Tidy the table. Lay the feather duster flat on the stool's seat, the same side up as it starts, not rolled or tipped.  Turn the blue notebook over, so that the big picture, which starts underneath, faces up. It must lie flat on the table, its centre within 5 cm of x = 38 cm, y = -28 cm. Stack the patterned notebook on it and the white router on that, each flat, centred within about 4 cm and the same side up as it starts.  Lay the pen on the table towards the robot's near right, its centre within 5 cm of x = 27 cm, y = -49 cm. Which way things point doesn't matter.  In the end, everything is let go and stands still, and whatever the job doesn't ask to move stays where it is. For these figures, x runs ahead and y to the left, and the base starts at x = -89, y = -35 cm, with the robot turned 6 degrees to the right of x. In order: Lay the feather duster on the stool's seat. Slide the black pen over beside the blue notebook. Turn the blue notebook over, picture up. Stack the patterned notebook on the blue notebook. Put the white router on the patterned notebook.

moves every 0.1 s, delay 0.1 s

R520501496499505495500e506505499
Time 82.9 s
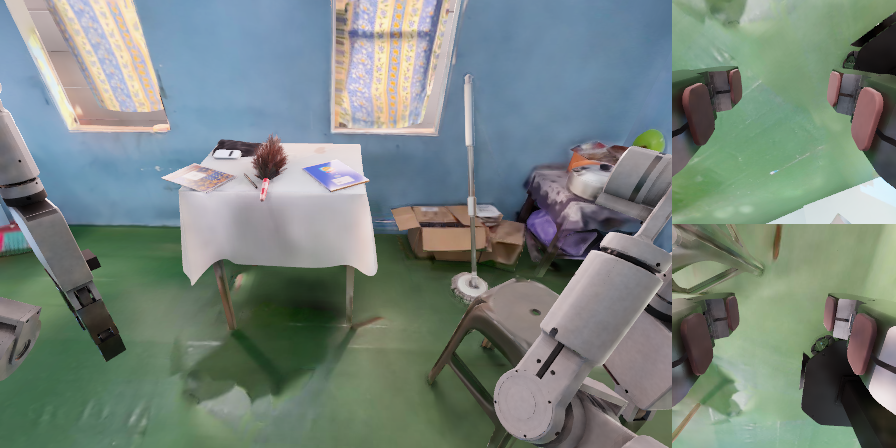C534 R614655326502600503500503400101e570611304 L391630347503600492576493436102e364588318 E500534

R573501482495516481500e524520497 L500497501
R635487460491529462500e546537492 L500497501
R671454438490535447500e563548482
R605462457493520466500e542530487 L500499501
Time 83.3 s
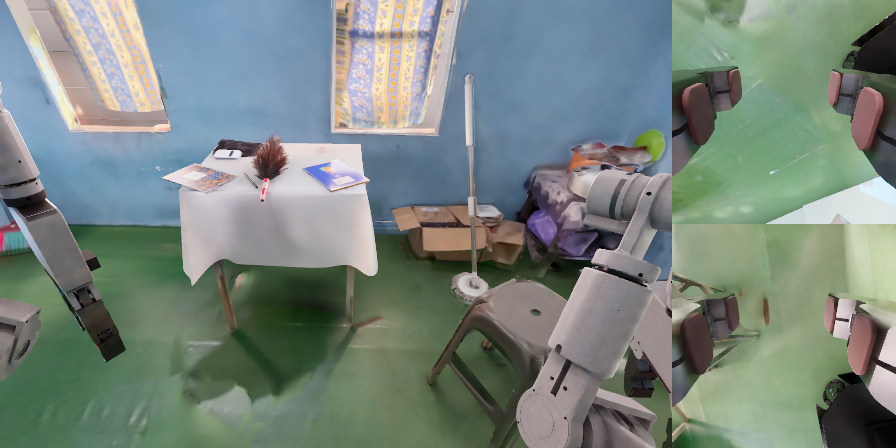C534 R655649315541590490470503405101e581620301 L391630346503600492576493436102e364588318 E500534

R595434453492517461500e547530479 L500499501
R619378442491521439500e567540464
R569415463492512460500e546525474
R539414479492506464500e541519473
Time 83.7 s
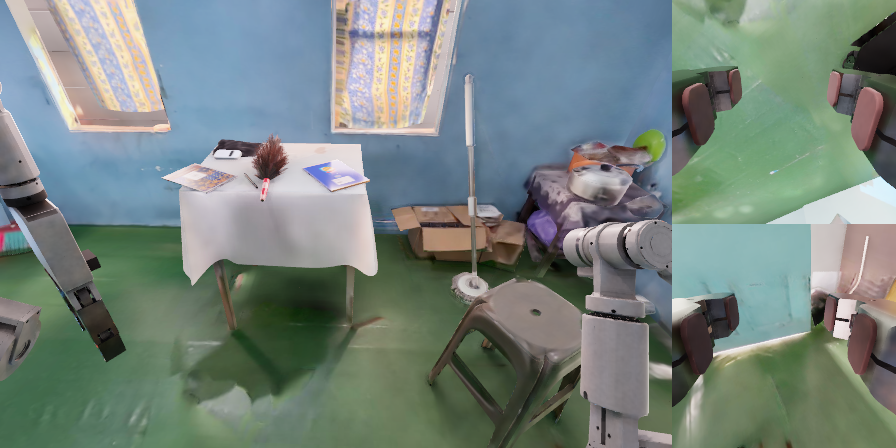C534 R700615295582544464452522415101e604635291 L392630347503600492576493436102e364588318 E500534

R532390486492505456500e547519467
R515418494492502468500e537512474
R503470498496501488500e515504489
R500495498
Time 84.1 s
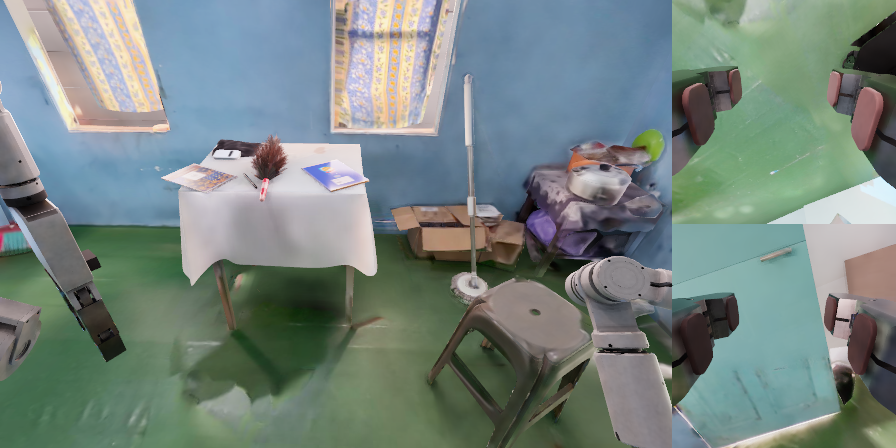C534 R709581292591498459462535414101e619641281 L392630347503600492576493436102e364588318 E500534

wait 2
R500501498
R500501498
hold
R500486501498500495500e506501496
R498450507494499480500e522505483
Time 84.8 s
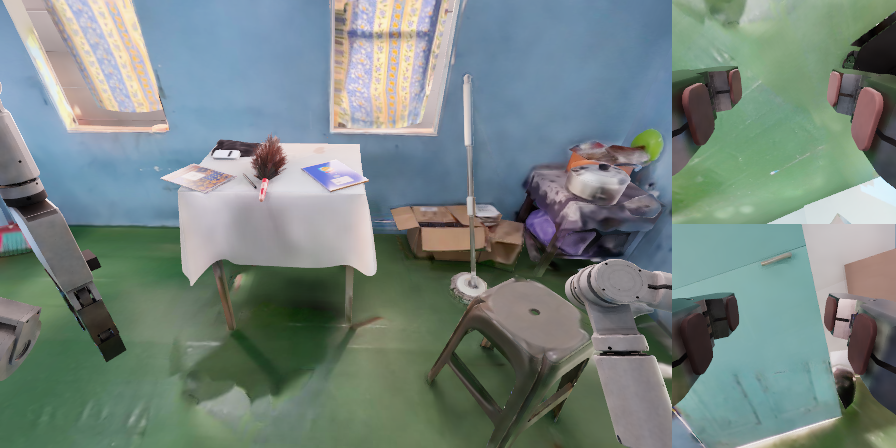C534 R709580292591496458462535414101e621642279 L392630346503600492576493436102e364588318 E500534

R486411523489496462500e542507465
R459394549482490450500e558504450
R426405583473484443500e568497438
R399448611466480443500e570487433
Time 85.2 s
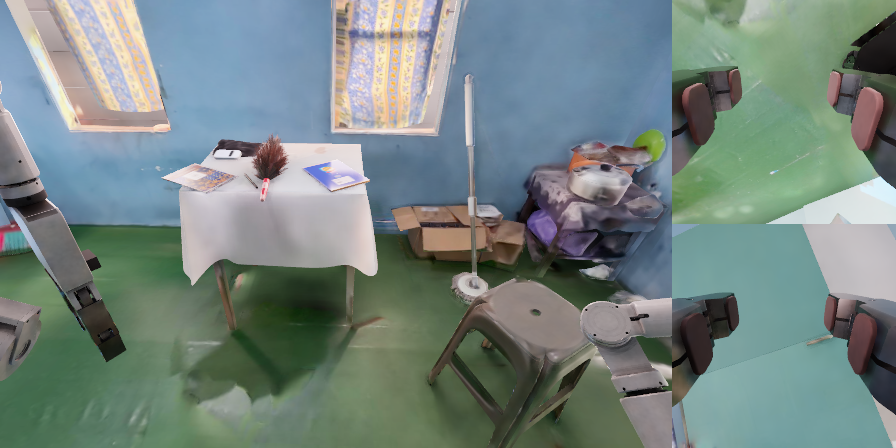C534 R696543308574437475494531405101e638642264 L392630347503600492576493436102e364588318 E500534

R389506620461478449500e565476435
R399556608460479458500e557470441
R429577578467484470500e541472457
R460561544478490482500e525480474
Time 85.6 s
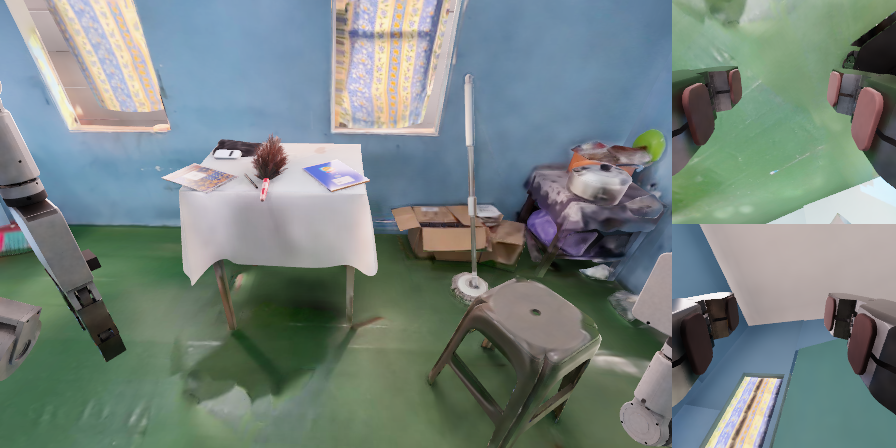C534 R653549354514408536528469409101e662634240 L392630347503600492576493436102e365588318 E500534

R487526515491497493500e510491489
R498504502
hold
hold
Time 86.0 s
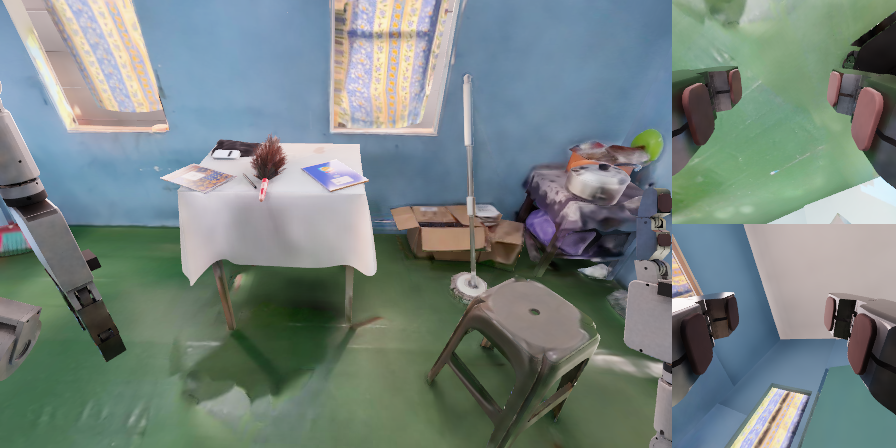C534 R647560362502413549528454416101e668630234 L392630346503600492576493436102e364588318 E500534

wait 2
Le499500500
L500501502499498498500e497500499
L499502503498495495500e494500497
L497502505497493493500e490501495
L495503507496491491500e487500493
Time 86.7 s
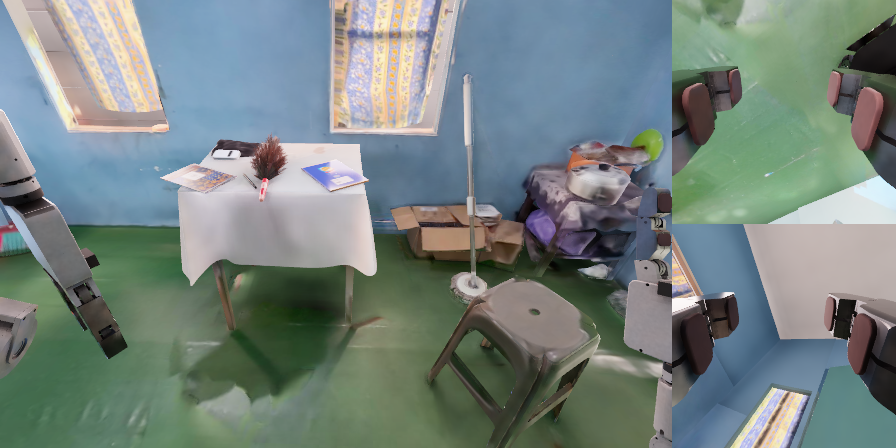C534 R647560362502413549528454416101e668630234 L391630348507599491579489439102e362588317 E500534

L494503510496488489500e484501491
L492502513497486487500e481501489
L488502517497485485500e479501487
L484501520497483484500e478500486
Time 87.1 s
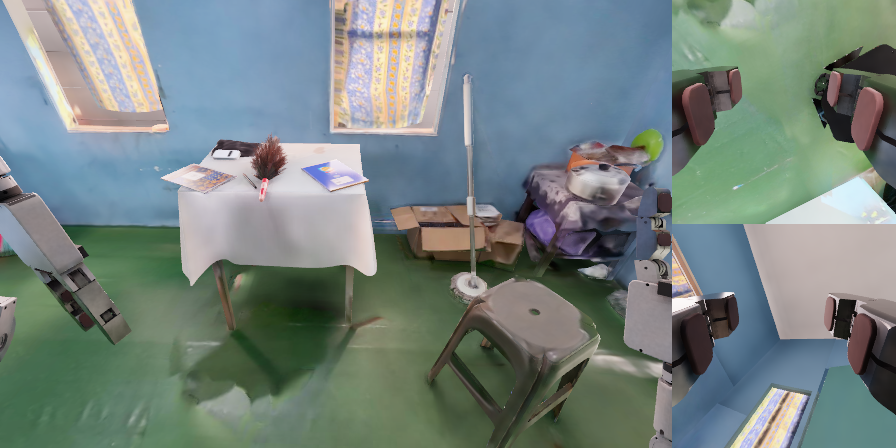C534 R647560362502413549528454416101e668630234 L389631353527596489585471455102e356588313 E500534

L479500523498481482500e477500484
L473500526499480481500e476500482
L466499529501478481500e475499480
L459498530502477480500e475498479
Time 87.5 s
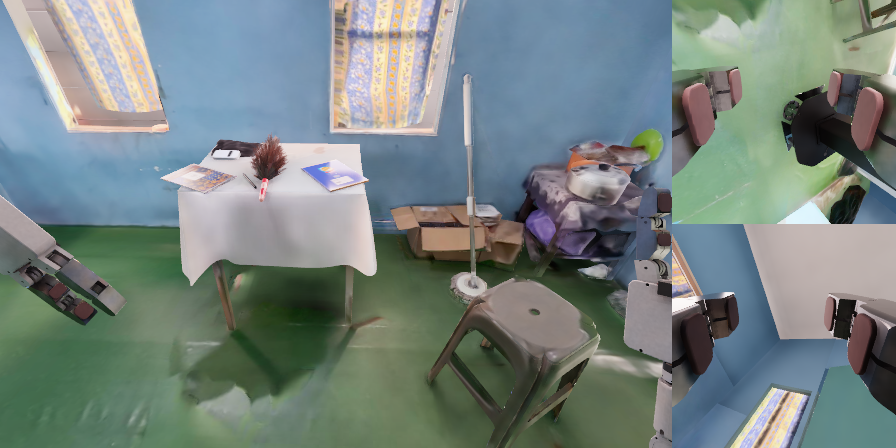C534 R647560362502413549528454416101e668630234 L379631364553585499583448479102e346588306 E500534

L454497530503477480500e476496479
L446497529504476480500e475495477
L440497527506476481500e475495475
L437498523507476482500e477495475
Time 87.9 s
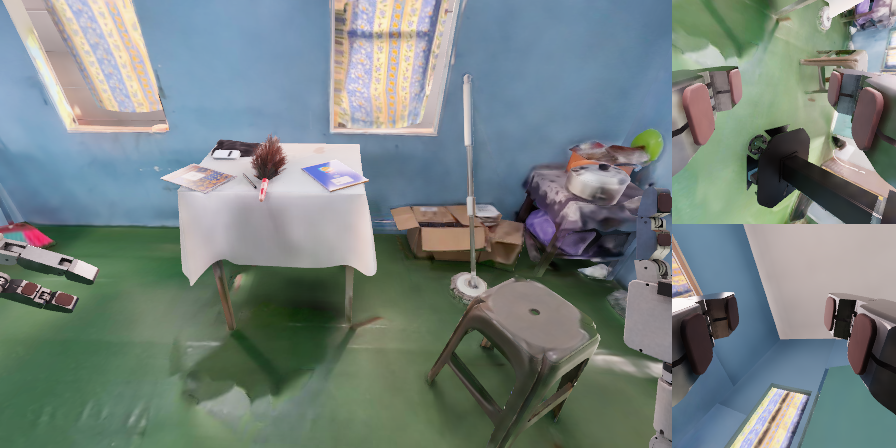C534 R647560362502413549528454416101e668630234 L355630379572562530564423504102e334586296 E500534

L435498520507475482500e478494474
L434498515507476482500e479493474
L434499512508477484500e479490473
L439497509509478485500e483493475
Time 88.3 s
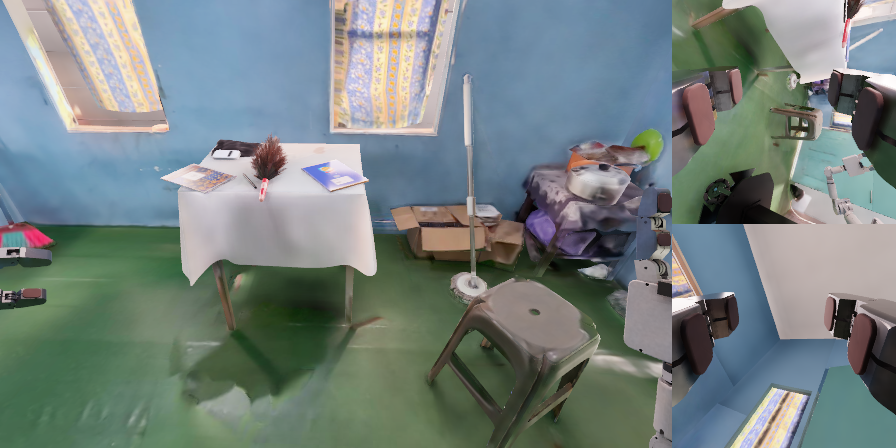C534 R647560362502413549528454416101e668630234 L331630386570541558542410513102e326584286 E500534

L445499506509480486500e484492475
L450494506509481486500e484490473
L455492505509482487500e485490473
L462492505508484489500e487490475
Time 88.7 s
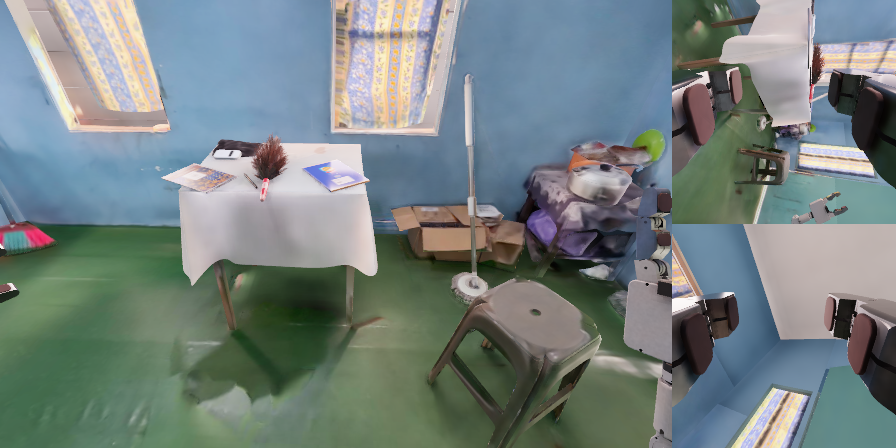C534 R647560362502413549528454416101e668630234 L307627390555518582519402509102e320580276 E500534

L470490505507487490500e490491479
L476485507508488491500e492493479
L482479509509490493500e491489478
L488475509508492493500e492489480
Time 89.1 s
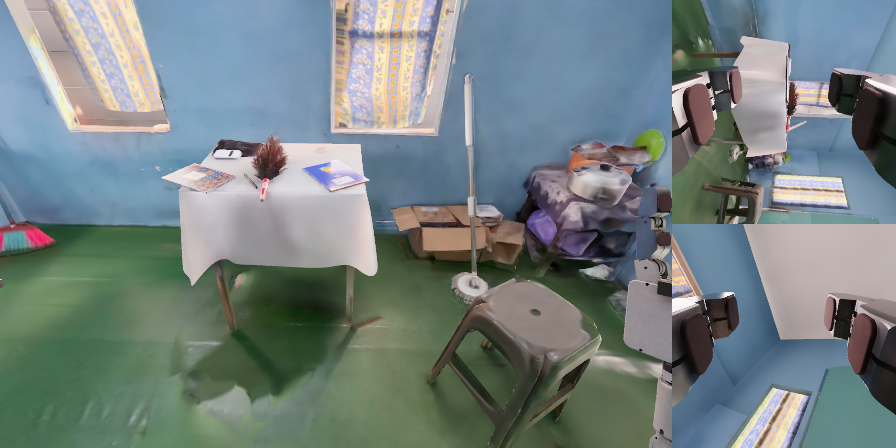C534 R647560362502413549528454416101e668630234 L295623393539502592505400500102e315576266 E500534

L491474510507493494500e493488483
L497476509506494496500e494488485
L500475509506496497500e495489486
L502476508505497497500e496493488
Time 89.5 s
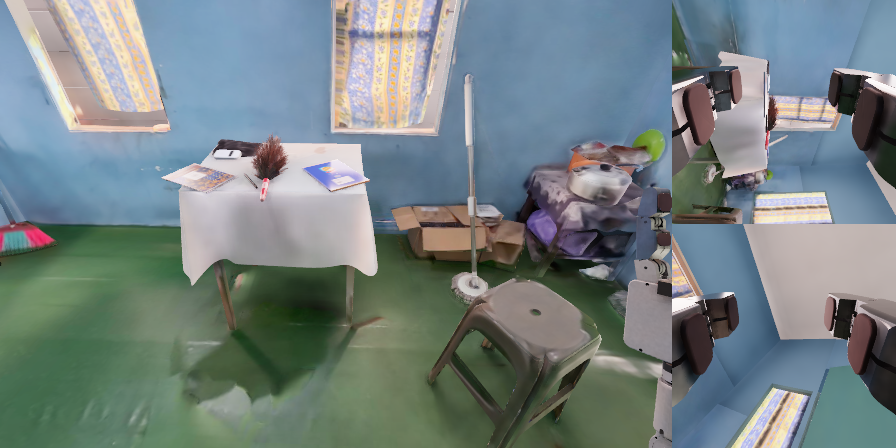C534 R647560362502413549528454416101e668630234 L293613397529490595498401490102e313572259 E500534

L502479507504497498500e497492490
L503482505503498498500e498494492
L502486503e499497495
L501492502502500500500e499499498
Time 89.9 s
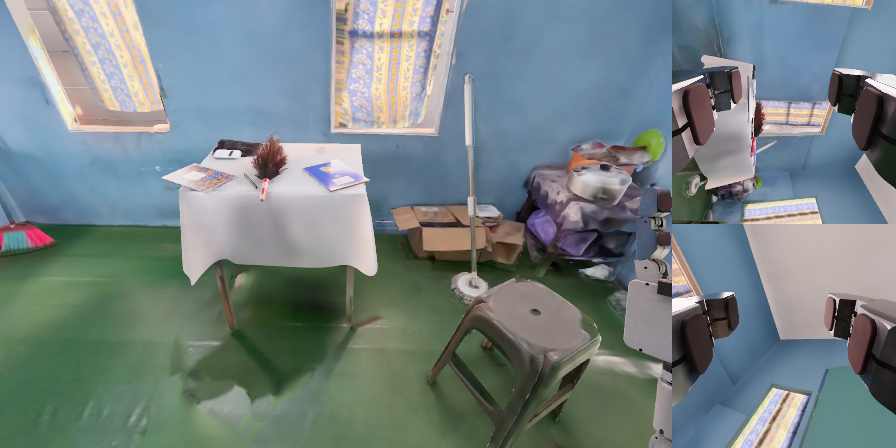C534 R647560362502413549528454416101e668630234 L294606400526484595495401485102e312569255 E500534

L500496501e500502500
hold
hold
hold
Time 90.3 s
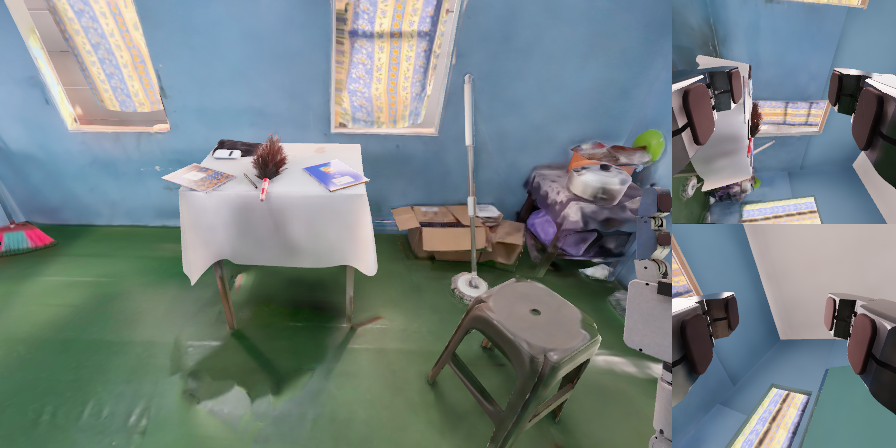C534 R647560362502413549528454416101e668630234 L294604400526483595495402483102e311569255 E500535

hold
E500581
E500581
E500539
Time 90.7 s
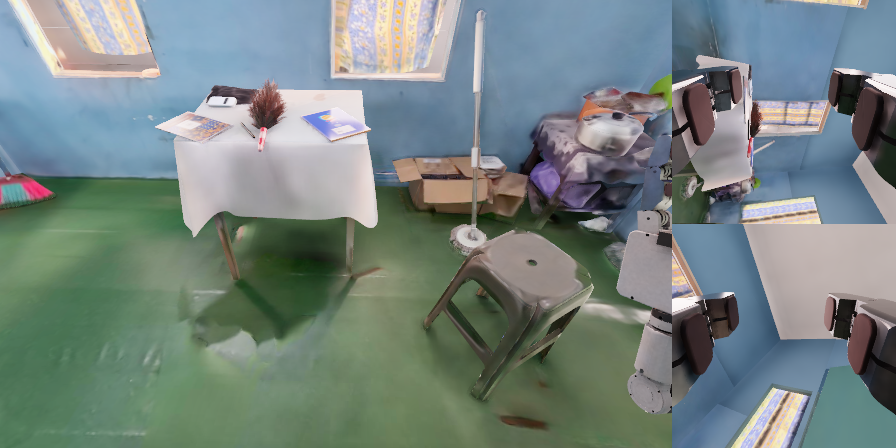C542 R646558360502413549528454416101e666627232 L294601401527483595495402483102e310567256 E500543

E500505
hold
B505502501
B509503501
B514505501
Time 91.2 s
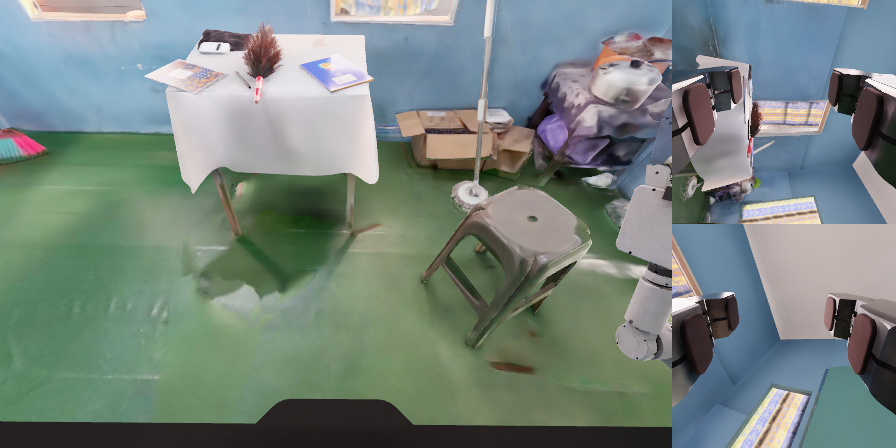C550 R640552358502413549528454416101e660622230 L287596398526483595495402483102e304561252 E500550

B517507502
B519507501
B519508501
B519508502
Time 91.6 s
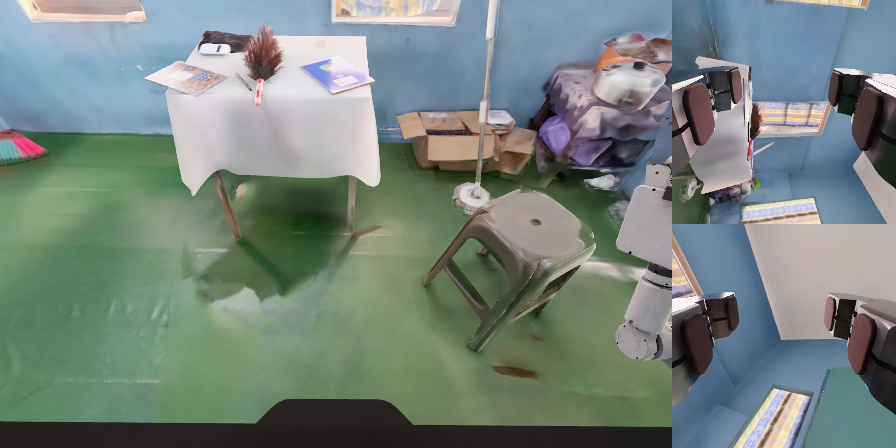C549 R647554359502413549528454416101e667624231 L294598399526483595495402483102e311563254 E500550

B519508502
B518508502
B518507502
B518507502
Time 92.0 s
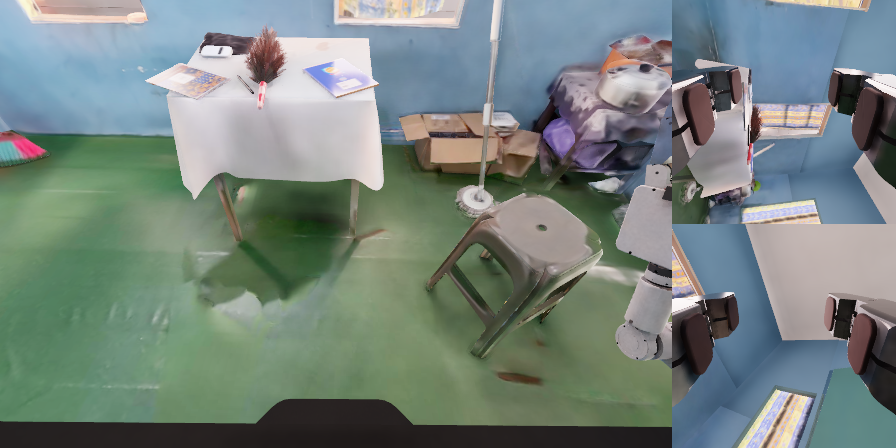C549 R647556363502413549529454416101e669626235 L294599399525483595495402483102e312565254 E500550

B518507501
B519507501
B519508502
B519508502
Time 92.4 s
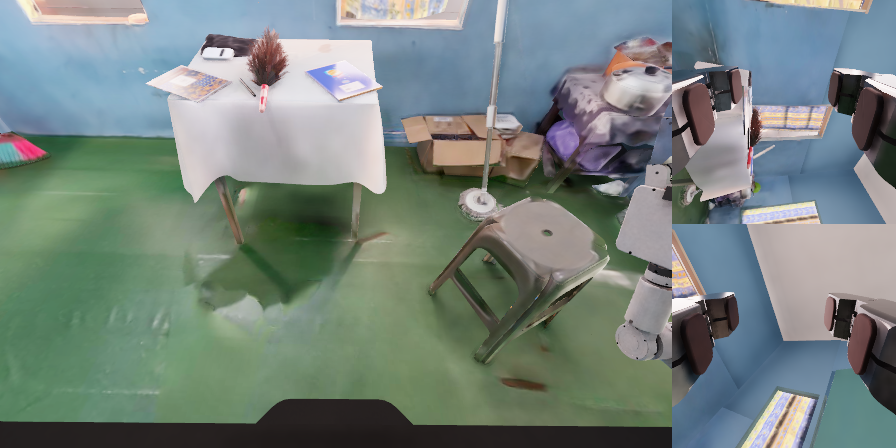C549 R643555356503413549527454416101e662624228 L290598400527483595495402483102e306564254 E500550

B519508501
B519508502
B518508502
B518507502
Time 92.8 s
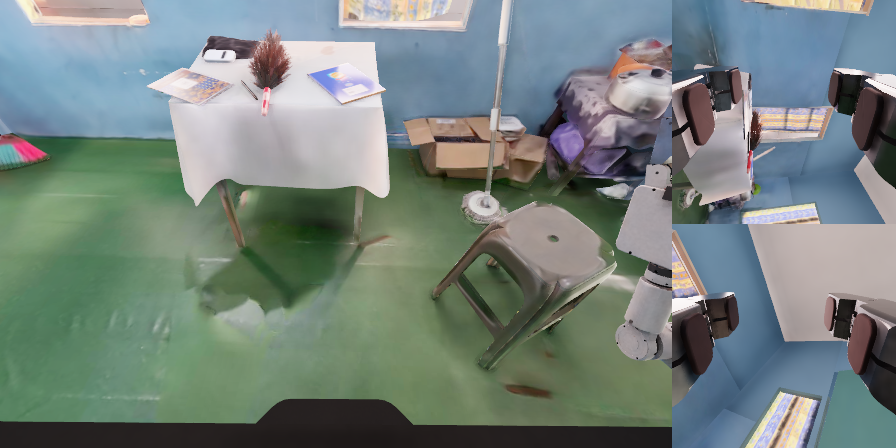C550 R644555357502413549527454416101e663625229 L291598400527483595495402483102e307564254 E500550

B518507502
B518507501
B519508501
B519508502
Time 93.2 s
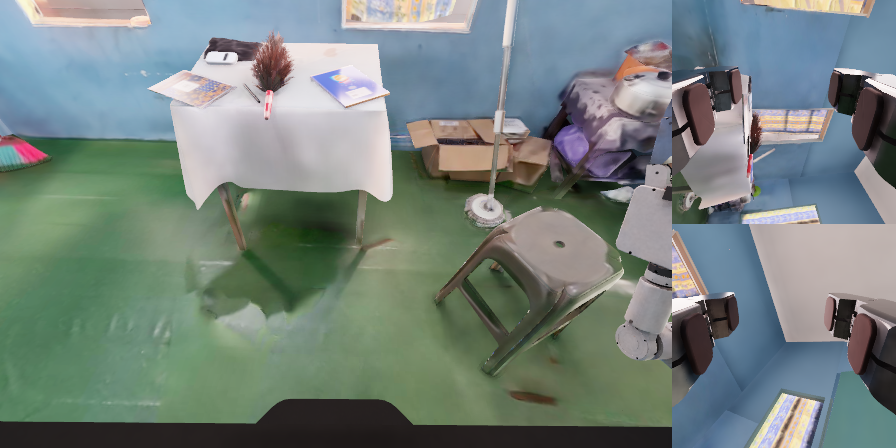C549 R646557360501413549529454416101e669627232 L293600394525483595495402483102e312566249 E500550

B519508502
B519508502
B519508502
B518507502
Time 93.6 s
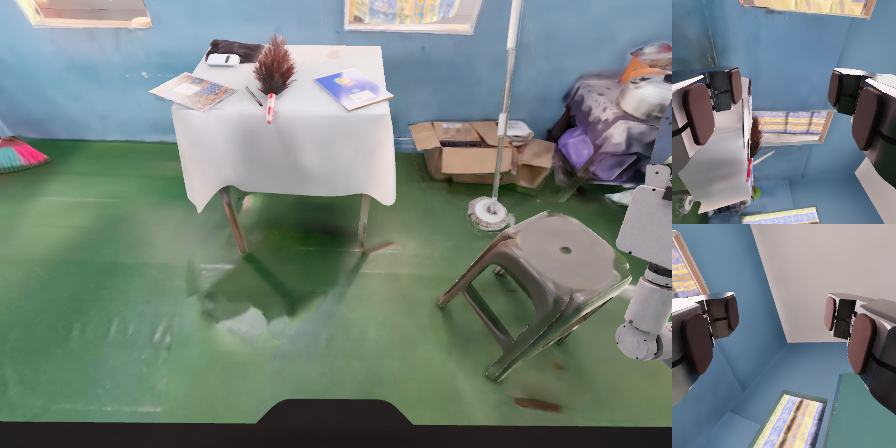C549 R645555361502413549528454416101e666625233 L293599401526483595495402483102e309564256 E500550

B518507502
B518507502
B518508501
B519508501
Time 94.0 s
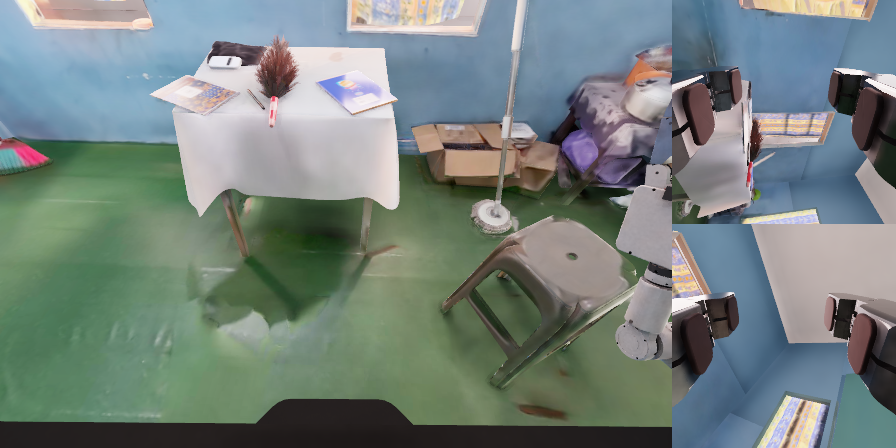C550 R644558356503413549527454416101e663627228 L292601400527483595495402483102e307567254 E500550

B519508501
B519508502
B519508502
B519507502
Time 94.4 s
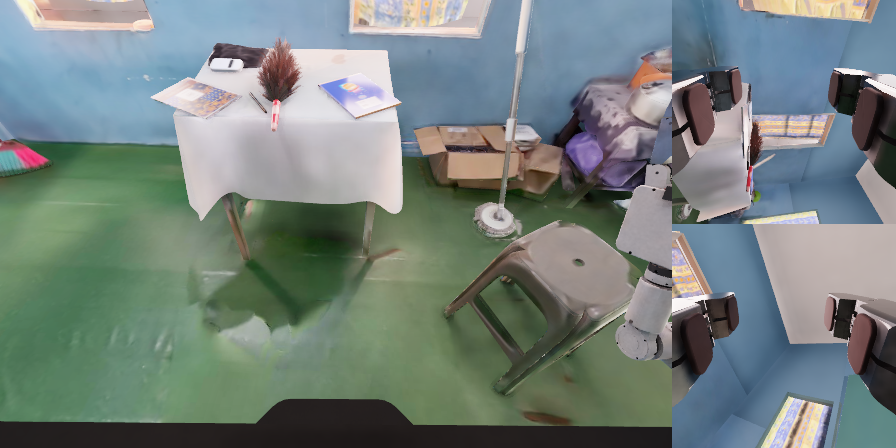C550 R642555363502413549528454416101e663625235 L290599404526483595495402483102e306564259 E500550

B518507502
B518507502
B518508502
B518508502
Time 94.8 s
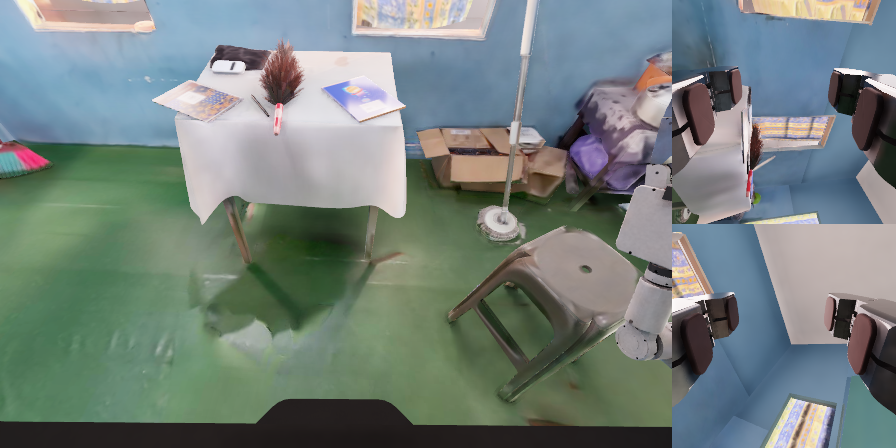C550 R645559357502413549528454416101e666629230 L292602396526483595495402483102e309568250 E500550

B519508501
B519507501
B519507502
B519507502
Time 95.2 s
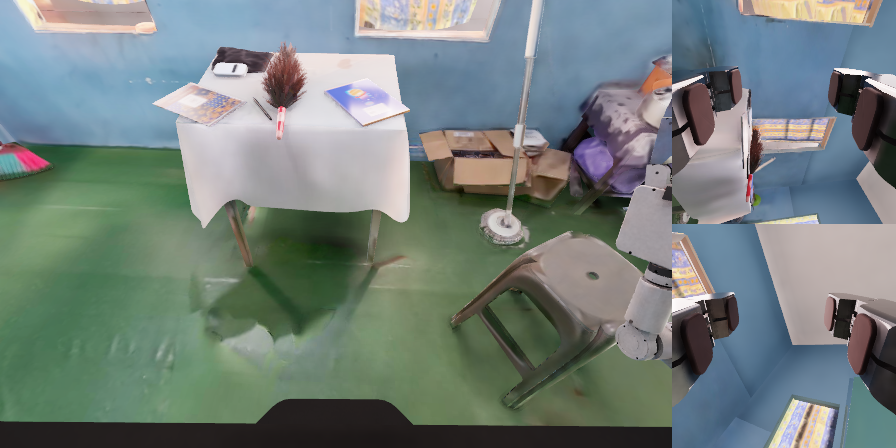C550 R645557361502413549529454416101e667626233 L292600397525483595495402483102e310566252 E500550

B518508502
B518508501
B518508502
B519508502
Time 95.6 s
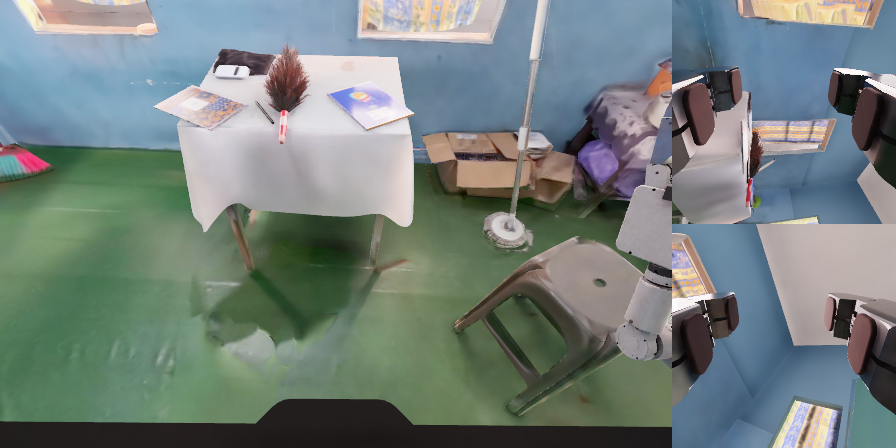C550 R644556362502413549528454416101e664626234 L292600404527483595495402483102e308565258 E500550

B519507502
B519507502
B519507501
B518508501
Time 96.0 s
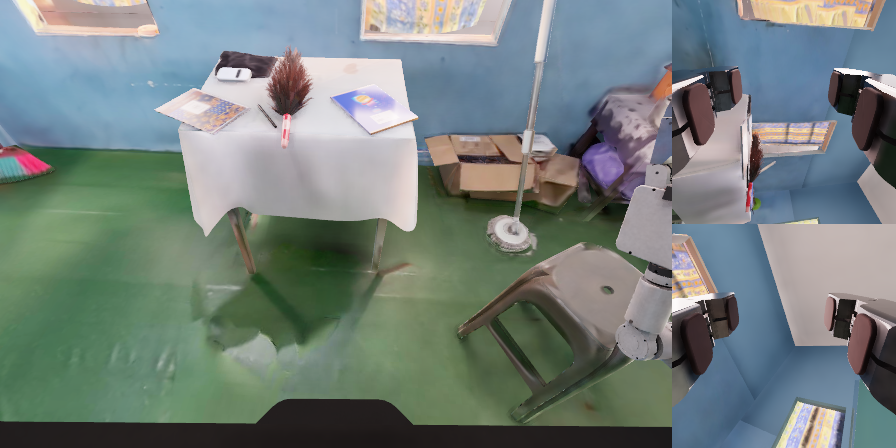C550 R648555357502413549528454416101e668624229 L295598398527483595495402483102e312564252 E500550

B518508502
B518508502
B519508502
B519508502
